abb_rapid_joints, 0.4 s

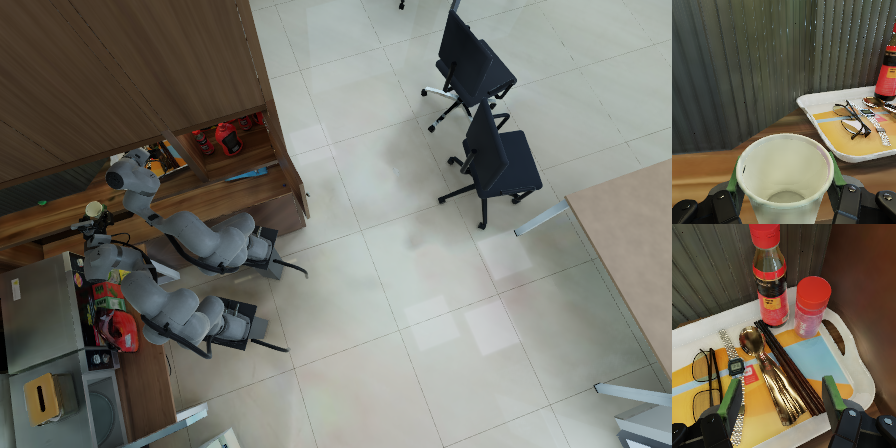R joints -49 -46 23 -127 -19 119 51, 374 -451 602, 21 -71 -67, -96 -29 0, 74. L joints -21 -14 -5 -125 -108 142 118, 537 -151 543, 46 -88 -12, -88 -47 0, 68. Camera -619 173 2121, 6 -29 -95, -98 -21 0
T_ROB_R: MoveAbsJ [-48.6,-45.7,22.5,-127.3,-18.6,118.6,51.3], vmax, fine, tool0;
T_ROB_R: g_MoveTo 73.6;
T_ROB_L: MoveAbsJ [-21.0,-14.1,-5.1,-125.3,-108.4,142.0,118.1], vmax, fine, tool0;
T_ROB_L: g_MoveTo 67.8;

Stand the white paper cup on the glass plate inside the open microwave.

T_ROB_R: g_MoveTo 73.7;
T_ROB_L: MoveAbsJ [-20.4,-14.4,-4.2,-125.8,-107.8,142.0,118.4], vmax, fine, tool0;
T_ROB_L: g_MoveTo 67.7;
